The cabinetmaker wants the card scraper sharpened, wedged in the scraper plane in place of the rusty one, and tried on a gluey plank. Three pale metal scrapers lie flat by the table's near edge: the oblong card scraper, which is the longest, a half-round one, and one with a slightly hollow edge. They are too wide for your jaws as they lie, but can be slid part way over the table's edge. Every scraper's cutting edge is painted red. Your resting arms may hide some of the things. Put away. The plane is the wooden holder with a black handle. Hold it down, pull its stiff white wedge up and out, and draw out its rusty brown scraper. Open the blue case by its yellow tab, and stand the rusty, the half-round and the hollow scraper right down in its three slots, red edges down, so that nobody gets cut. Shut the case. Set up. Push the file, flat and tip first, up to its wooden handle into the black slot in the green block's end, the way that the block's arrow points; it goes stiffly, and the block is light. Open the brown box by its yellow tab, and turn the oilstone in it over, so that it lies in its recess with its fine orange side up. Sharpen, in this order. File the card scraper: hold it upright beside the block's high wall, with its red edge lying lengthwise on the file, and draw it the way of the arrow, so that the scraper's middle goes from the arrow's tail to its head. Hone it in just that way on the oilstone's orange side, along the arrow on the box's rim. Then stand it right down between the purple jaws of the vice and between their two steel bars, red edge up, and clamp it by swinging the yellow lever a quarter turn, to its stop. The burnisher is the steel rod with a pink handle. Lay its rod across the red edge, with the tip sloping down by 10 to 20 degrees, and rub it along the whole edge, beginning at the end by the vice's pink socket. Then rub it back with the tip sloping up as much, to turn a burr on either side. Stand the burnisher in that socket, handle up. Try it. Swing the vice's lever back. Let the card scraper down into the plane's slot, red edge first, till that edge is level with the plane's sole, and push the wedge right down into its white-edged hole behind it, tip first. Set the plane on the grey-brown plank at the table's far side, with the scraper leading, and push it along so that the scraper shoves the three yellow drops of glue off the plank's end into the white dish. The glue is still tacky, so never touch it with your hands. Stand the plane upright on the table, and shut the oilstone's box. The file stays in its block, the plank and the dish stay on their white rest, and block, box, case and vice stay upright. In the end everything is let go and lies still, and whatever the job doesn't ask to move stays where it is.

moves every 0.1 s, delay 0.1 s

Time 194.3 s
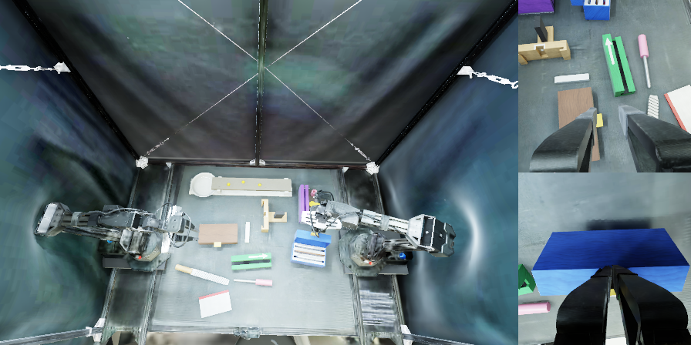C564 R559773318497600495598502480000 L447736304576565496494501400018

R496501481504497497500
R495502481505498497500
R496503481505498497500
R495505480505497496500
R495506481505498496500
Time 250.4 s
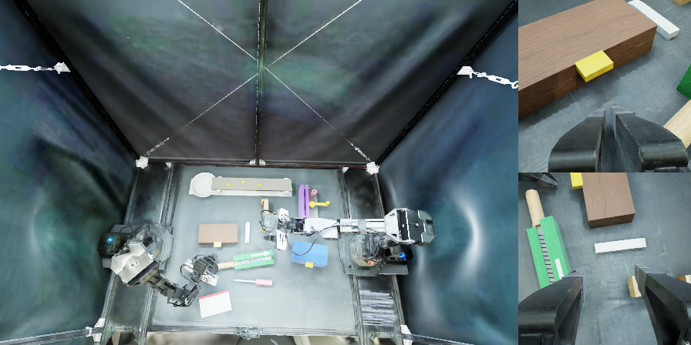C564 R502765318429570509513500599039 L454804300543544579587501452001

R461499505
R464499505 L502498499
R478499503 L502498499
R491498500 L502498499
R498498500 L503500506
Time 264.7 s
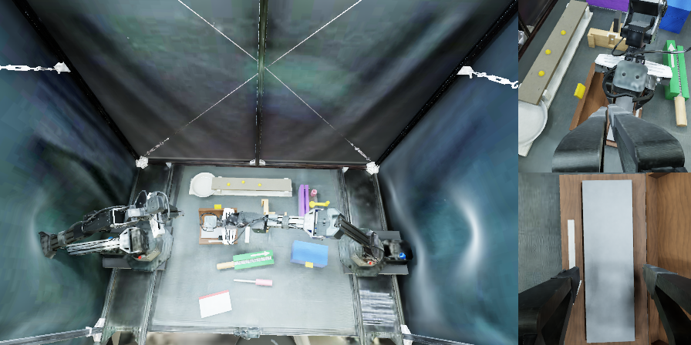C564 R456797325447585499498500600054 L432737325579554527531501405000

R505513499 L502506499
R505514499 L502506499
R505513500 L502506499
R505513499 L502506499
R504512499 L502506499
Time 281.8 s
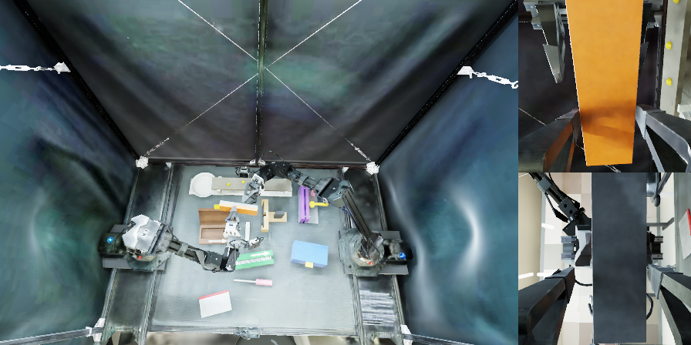C564 R482756340438492422497600492061 L475758338514510598498599490046

R516509540 L496499488
R514511537498502498500 L497501489
R515503513503499494500 L490499496496496503490
R516495487508495490500 L483498504492492506490
R511493481507495492500 L486497505493493504490
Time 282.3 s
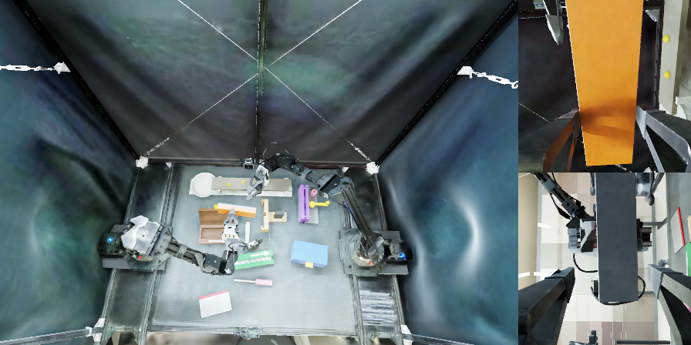C564 R488756350438496421499600495062 L473758336512512599496599488046

R512490476509495492500 L486496508491493503490
R514492472510495490500 L484496509489492505490
R515491472510495490500 L485496509488491505490
R518492470511495491500 L485497508487491504490
R522495470512496490500 L484498506485492504490
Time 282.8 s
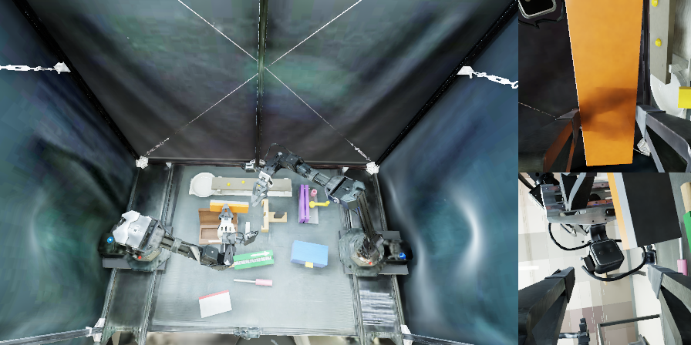C564 R494749338446515417510599511062 L465757339498526596489596474046

R521496474511497491500 L485498505486493503490
R523497474512497491500 L487498502485495502490
R526499474513497491500 L488498500483497502490
R524501477512497491500 L491498498484498502490
R527502477512497491500 L491500497484498501490
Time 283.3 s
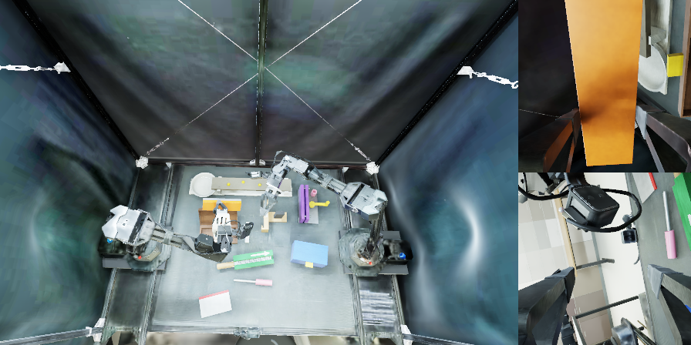C564 R504744326453537420519593531062 L458756341488546588485587453046

R531504478513498491500 L491502496483499501490
R528505481512499492500 L493502496484499500490
R529507483513499492500 L494504495483499500490
R533510483514499492500 L494506494482500500490
R530509485512499493500 L495506494484500499490
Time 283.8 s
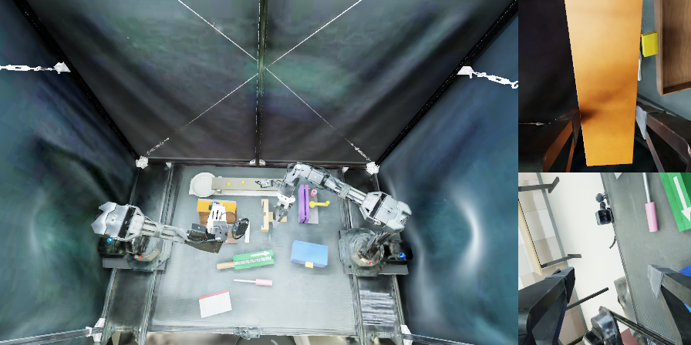C564 R516741316460556428525582551062 L452757339484564575483573434046

R531511488513499493500 L496509494484500499490
R534513490514500492500 L495513493482500499490
R531513491513500493500 L496513493484500500490
R532514493513501494500 L496518492483500499490
R535516495515501494500 L496523490482501499490
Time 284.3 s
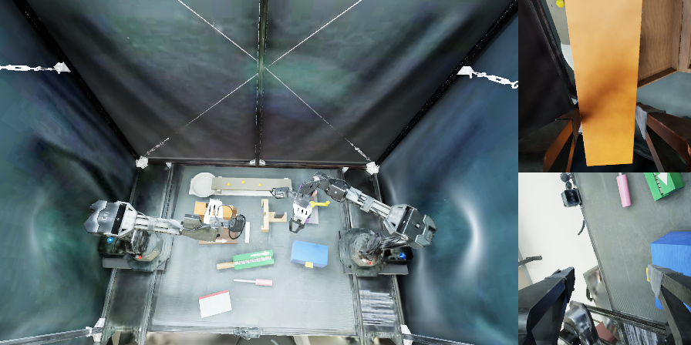C564 R531741310464573442528568568062 L449761336484580557484555418046

R530516497513501494500 L498522491484501498490
R531518499513501494500 L499526490483500497490
R535520501515502495500 L500531487482501496490
R530518502513502495500 L501528488484500496490
R530519504513502496500 L502528486484499494490
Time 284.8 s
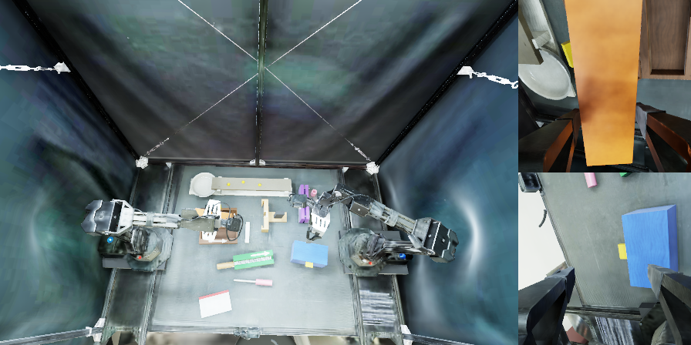C564 R546744308466585461529549582062 L448771333487592537485535407046

R534521506515502495500 L504530483483498492490
R528520506512502496500 L504525486486498492490
R528521509513503497500 L505524486486496491490
R531523513516503497500 L506524484484495490490
R524520511513503497500 L506519487487496491490
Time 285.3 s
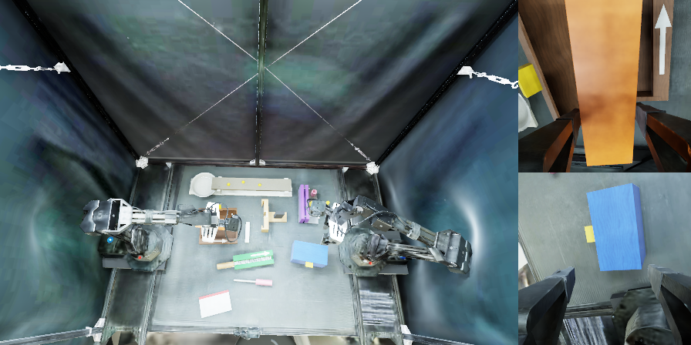C564 R560747309464591482530530590062 L448782327496599517491516402046

R523520512512503497500 L507519489489495491490
R522521514512503497500 L507519489490494491490
R521520514511503497500 L507519490490494491490
R513517511507502496500 L506513493493496494490
R510516510506503496500 L505511495496498496490
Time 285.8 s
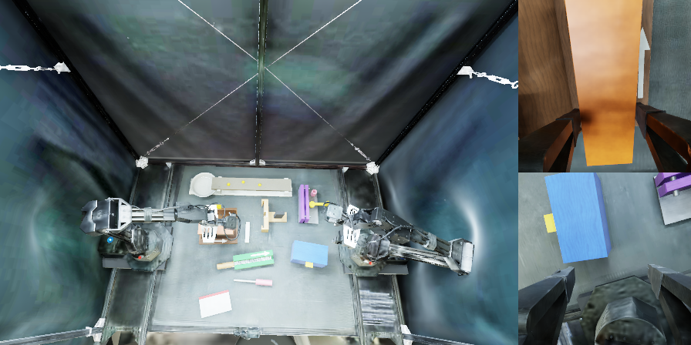C564 R571751312461592501531512594062 L450789323506600502500502400046

R509516510506503497500 L504511496498499498490
R508515510506502497500 L504512497
R506514510505502496500 L503512497
R505514509504503496500 L502512497
R504513508503502496500 L502512497
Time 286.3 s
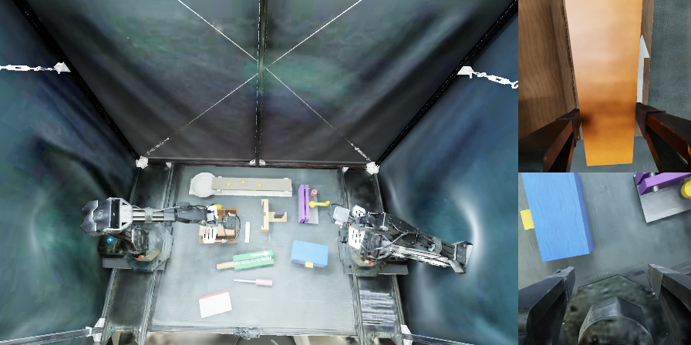C564 R576754315459591511533504594062 L450792323509600501502501400046

R504513508503502496500 L502511497
R505513509503502496500 L502511497
R503512507502502496500 L502509497
R500510506501502496500 L502508497
R499510505499502495500 L502506497
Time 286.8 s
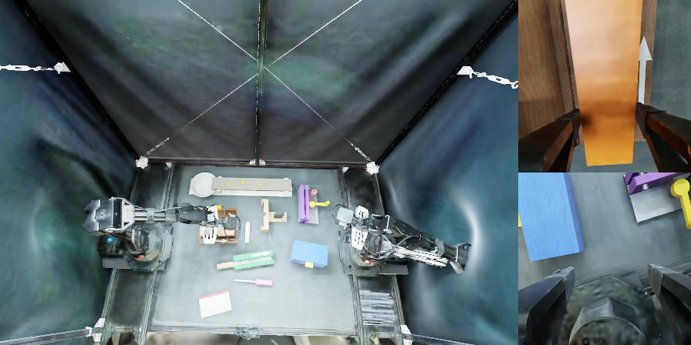C564 R578755316457589516533499594062 L450794323509600501502501400046

R498509504499502495500 L502506497
R498510504499502495500 L502506497
R498509504499502495500 L502506497
R498509504499502495500 L502505497
R498510504499502494500 L502506497
R498509504499502495500 L502504498
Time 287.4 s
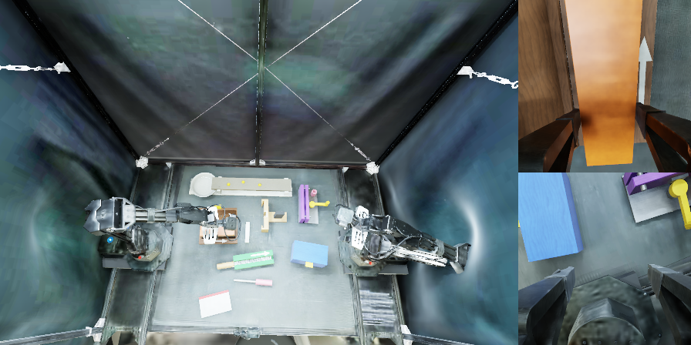C564 R578755317457589516533499594062 L450795323509600501502501400046

R498509503499502495500 L501503498
R498510503499502494500 L501503497
R498510504499502494500 L501503497
R498510503498501495500 L502503498
R498509504498502495500 L502503498
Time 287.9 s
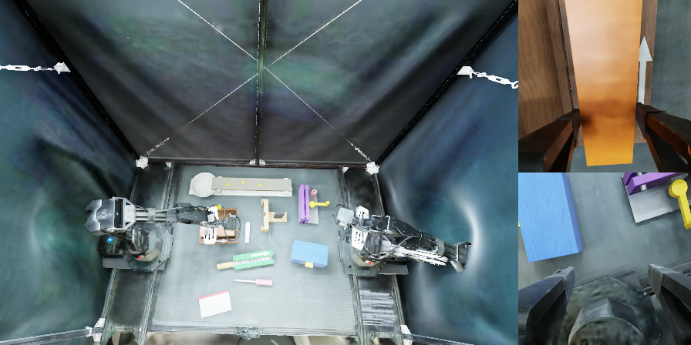C564 R578755316457589516533499594062 L450795323509600501502501400046

R498510505499502494500 L502503498
R498510504499502494500 L502503498
R498510504499502494500 L502503498
R498510504499502495500 L502503498
R498510504499502494500 L502503498
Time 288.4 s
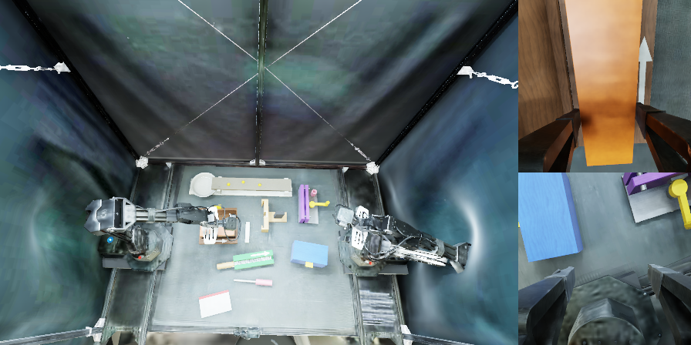C564 R578755317457589516533499594062 L450795323509600501502501400046

R498509504499502495500 L502503498
R497509503498501495500 L502501498
R498509504499502495500
R498509505499502495500
R498509504499502494500
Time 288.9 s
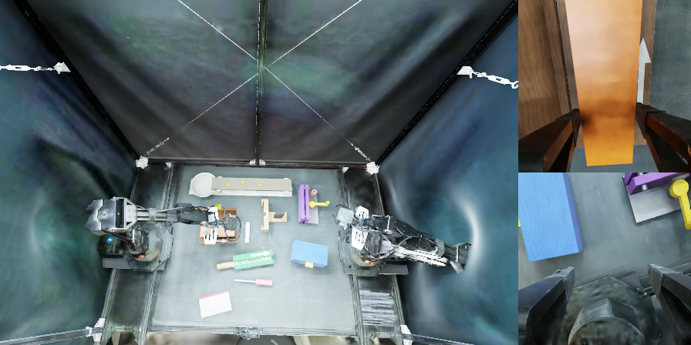C564 R578755316457589516533499594062 L451796322509600500502500400046

R498509504499502494500
R498509504499502495500
R498509504498502495500
R498509504499502495500
R498509504499502495500
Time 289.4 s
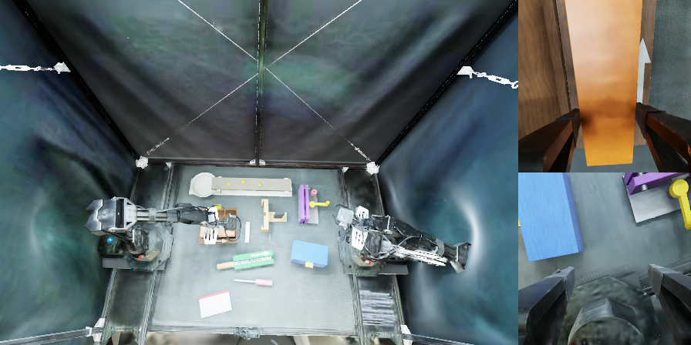C564 R578755316457589516533499594062 L451796322509600500502500400046

R498509504499502495500
R498509504499502495500
R498509504499502495500 L500500501
R498509504499502495500 L501500501
R498509504499502495500
R498509504499502495500
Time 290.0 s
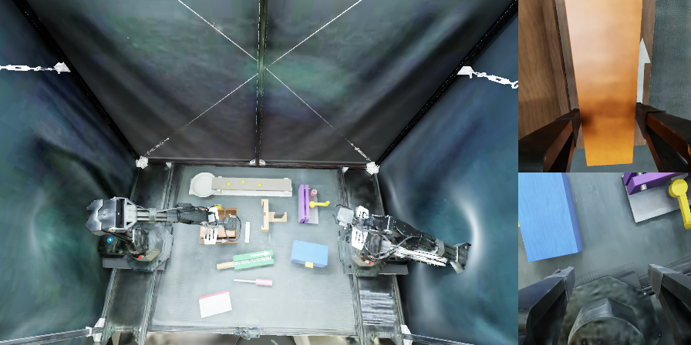C564 R578755317457589516533499594062 L451796322509600500502500400046

R498509504499502495500
R498509504499502495500
R498508503499501495500
R498505502499501497500
R499503501
hold
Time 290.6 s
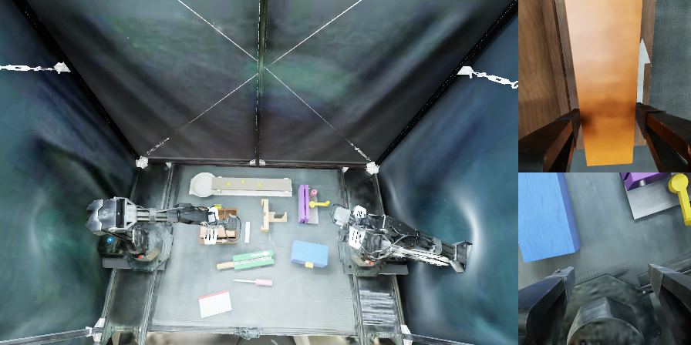C564 R578757317461591516534498594062 L451796322509600500502500400046

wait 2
L501501501500500499490
L501504500
L500506500
L498506500
L497507500
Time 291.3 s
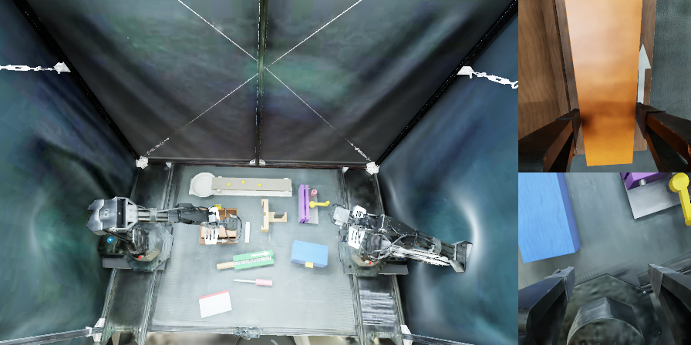C564 R578757318461591516535498594062 L452796322511599500502500400046

L496508500
L496509499
L495509499
L493507499
L490505499
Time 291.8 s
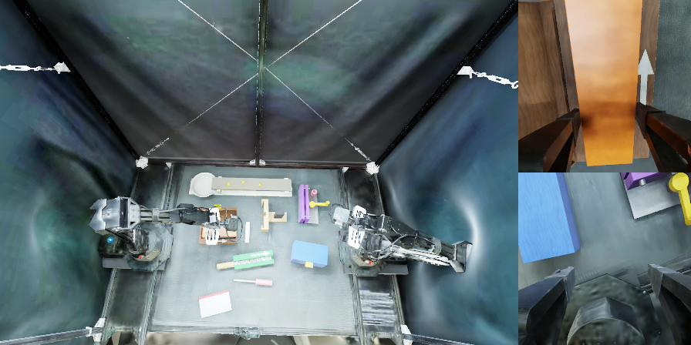C564 R578757318461591516535498594062 L452798322511599500502500400046

L492506499499500505490
L495507500499499509490
L498506501499499509490
L499506501500499505490
L500508500
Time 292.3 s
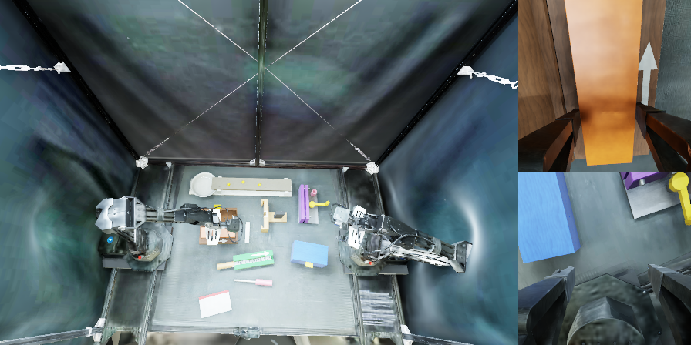C564 R578757318462591516535498594062 L451801322503600499502499400046

L499506499
L499503499
hold
L498501499
hold
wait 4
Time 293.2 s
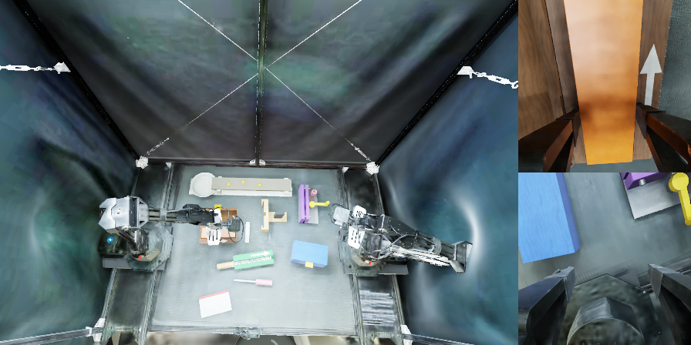C564 R578757318462591516535498594062 L451802322502600499503499400046

hold
L499500499500501500514
L499500499500501500510
L499501499500501501509
L498501500
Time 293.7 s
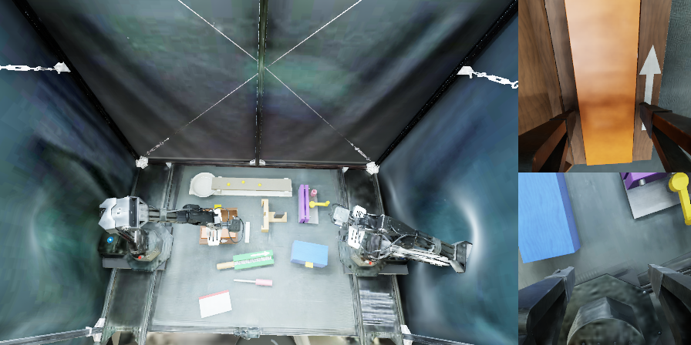C564 R578757318462591516535498594062 L451802322502600500503499400055

L498500500
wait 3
L500481495500503501500
L501462490500507500500
L507465480500514499500
L511479473500520498500
L511491466500523499500
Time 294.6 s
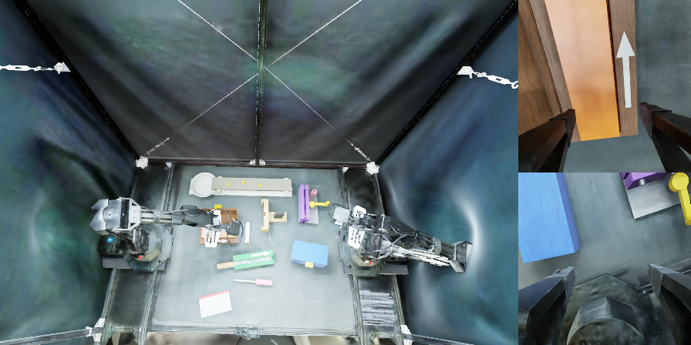C564 R578757318462591516535498594062 L451794318500600499492499400055

L511495465500524499500
L511496465500523499500
L512497466500523499500
L510499466500523500500
L509499466500523500500
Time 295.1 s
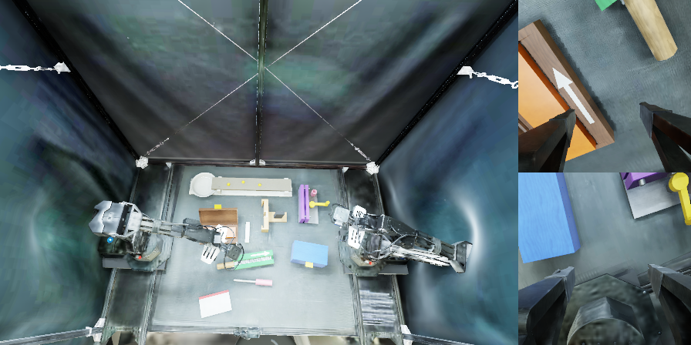C564 R578757318462591516535498594062 L454793303500600500457500410055

L506499465500523500500
L505499464500524500500
L502500463500524500500
L501500462500524500500
L499501462500523500500
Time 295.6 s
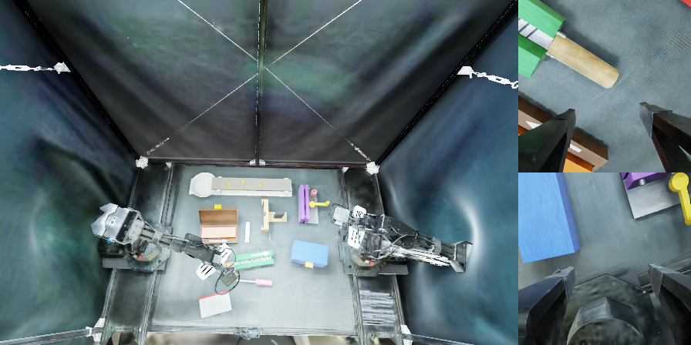C564 R578757318462591516535498594062 L455793288500600500428500431055

L498503462500523500500
L498506463499522500500
L499508466499521500500
L500507474499515500500
L501509480499511500500
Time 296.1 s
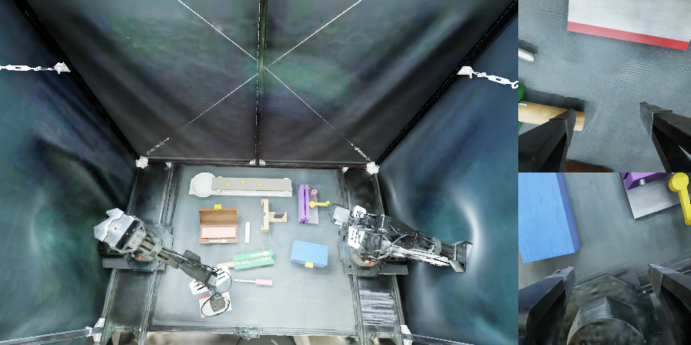C564 R578757318462591516535498594062 L453795273499600500409499458055

L501510484499509499500
L501510486500508499500
L500509488500506500500
L500507491500505500500
L501505492499505500500
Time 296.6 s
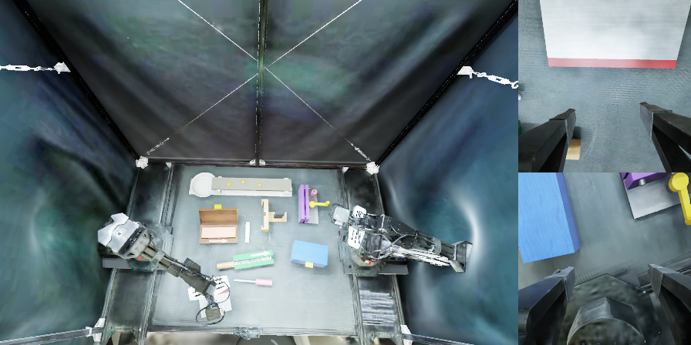C564 R578757318462591516535498594062 L453799268499600500405499470055

L502505492499504499500
L502505492499504499500
L501506491499504500500
L501504494500503500500
L502501496
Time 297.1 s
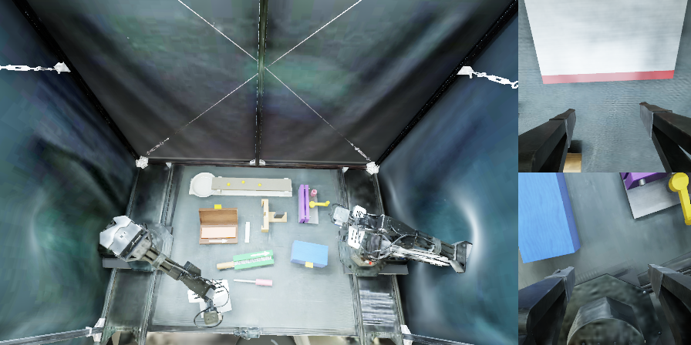C564 R578757318462591516535498594062 L452802265499600500403499475055

L502499498
L502500498
L503499498
L502499498
L502499498
L502499498
L502499498
L502499498
L502499499
L502499499
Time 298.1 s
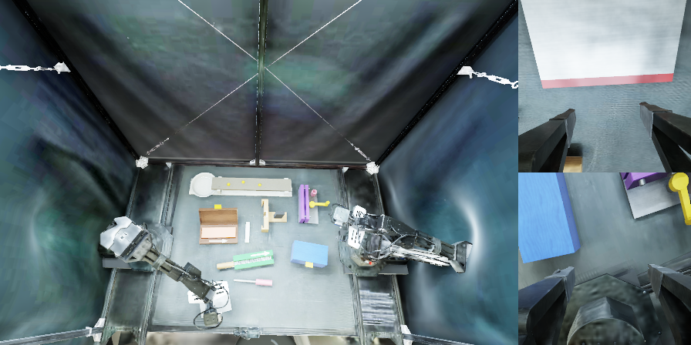C564 R578757318462591516535498594062 L453802264499600500403499476055

hold
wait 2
L500506501500500500505
L500510501500500500505
L499512502
L498509503
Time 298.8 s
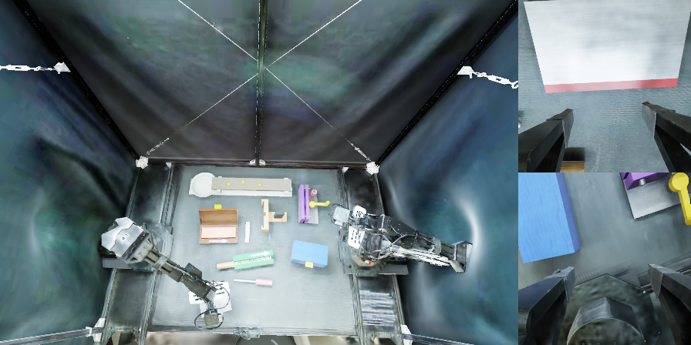C564 R578757318462591516535498594062 L453803264500600500403500476059

L497508504
L496509504
L496511505
L496511505
L496510505
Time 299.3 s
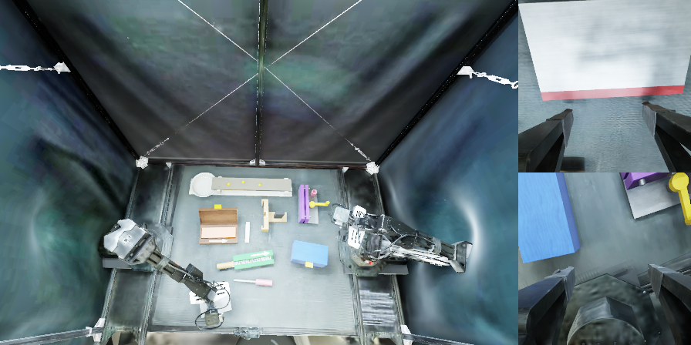C564 R578757318462591516535498594062 L453806264500600499403500476059

L496507505
L496504504
L497503504
L497503504
L497503504
L497502504
L497502504
L497502504
L497502504
L497502504
L497502504
L498501503
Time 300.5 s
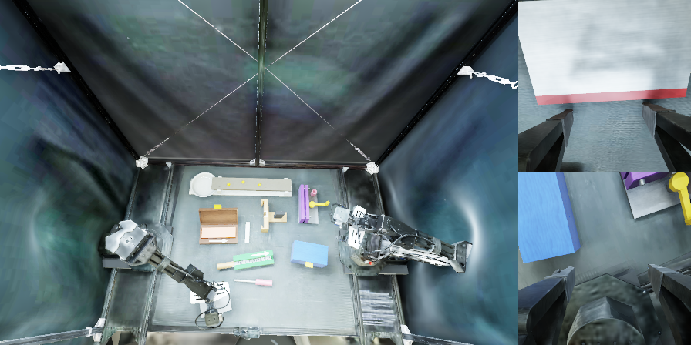C564 R578757318462591516535498594062 L453808264500600500403500476059

L499501503
L500500502
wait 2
L500500502
L500500502
L500500502
hold
L501500497
L502499492
L505500486500507500500
L510499479500515500500
L512499473499520500500
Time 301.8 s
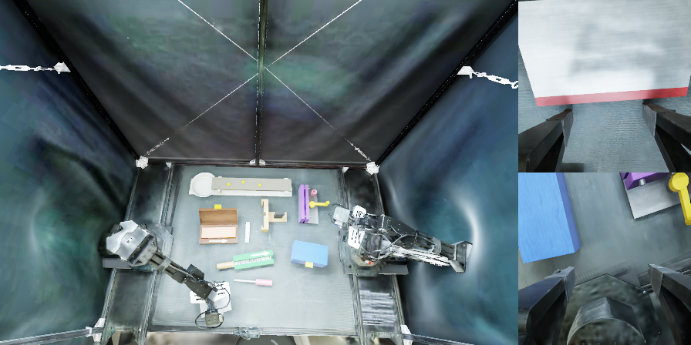C564 R578757318462591516535498594062 L454808264499600500402499480059

L512499471499522500500
L509499469499522500500
L507498468499522500500
L505498467499522499500
L504498467499522499500
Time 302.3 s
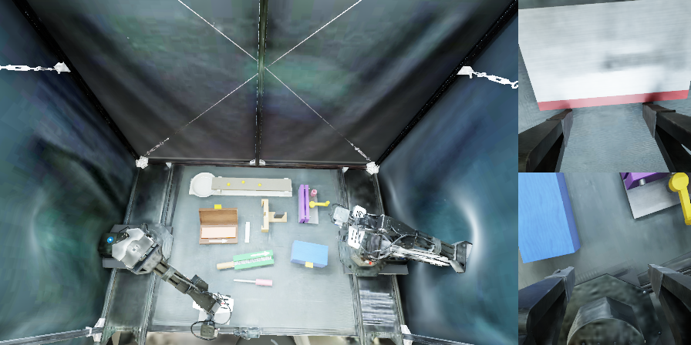C564 R578757318462591516535498594062 L458808254499600501401498513059

L502498476499514500500
L501498478499512500500
L500498478499513499500
L500498481499510499500
L498497481499510499500
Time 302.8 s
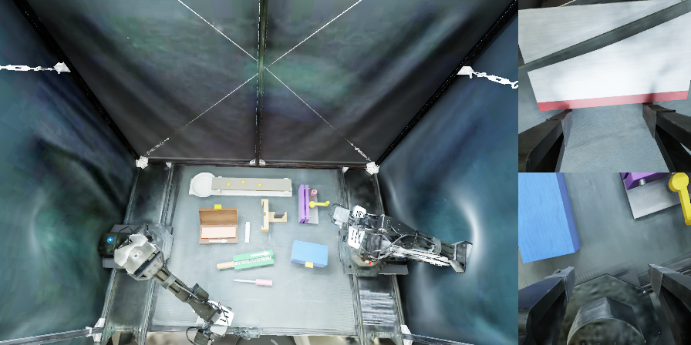C564 R578757318462591516535498594062 L459808247499600501406498534059

L499498483499509500500
L498498482499510500500
L499498485499506500500
L498497485499505499500
L497498485499505499500
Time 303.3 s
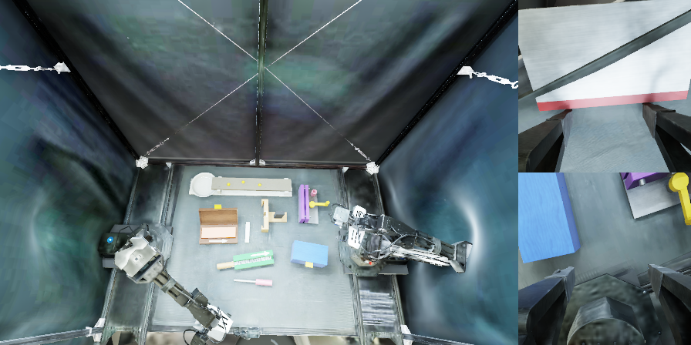C564 R578757318462591516535498594062 L459808244499600501410498544059

L496498484499506500500
L496497484499506500500
L497498487499504500500
L498498489
L499498491
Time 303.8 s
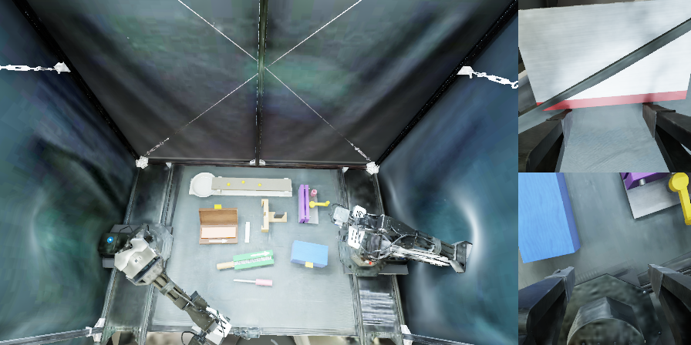C564 R578757318462591516535498594062 L459808241499600501413498549059

L498498491
L499497491
L499497491
L499497491
L499497491
L498497491
L498498493
L499498494
L499498494
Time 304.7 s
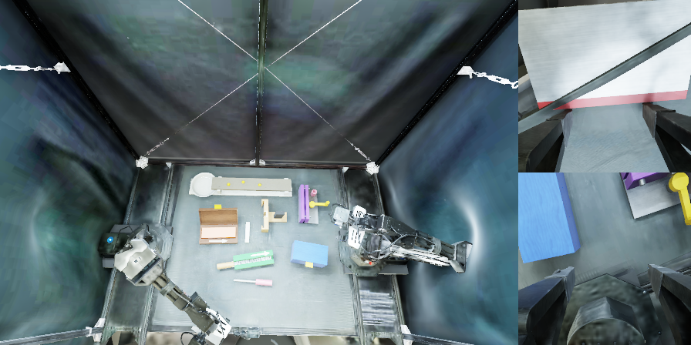C564 R578757318462591516535498594062 L459808240499600501413498550059

L499498494
L499498494
L500498494
L499498494
L499499496
L500499497
L499499497
L499499498
L500499497
L500499497
L500499497
L500499497
L499499497
L499499497
L499499497
L501480503500500499500
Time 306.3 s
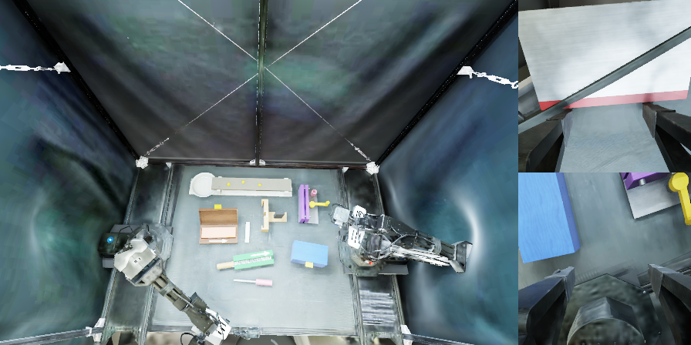C564 R578757318462591516535498594062 L459808239499600501413499550059

L502462509501499499500
L495463514508495498500
L486474518514491497500
L480486519518489494500
L478490518519490492500
